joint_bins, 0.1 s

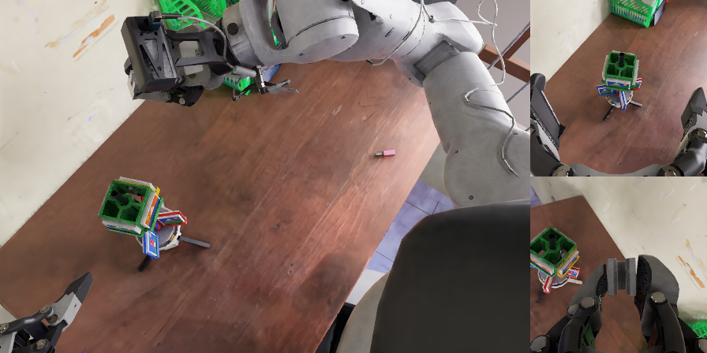R joints -27 -22 67 -123 -18 -4 62, 482 -227 509, 81 42 -41, 57 -73 38, 26. L joints 16 -55 -55 -95 0 -24 -66, 483 31 503, 25 -88 -41, -96 -29 3, 113. Camera 229 -14 903, 12 -34 -93, -94 -34 0

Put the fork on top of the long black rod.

138 116 112 134 127 144 133 0 128 128 128 128 128 128 128 240
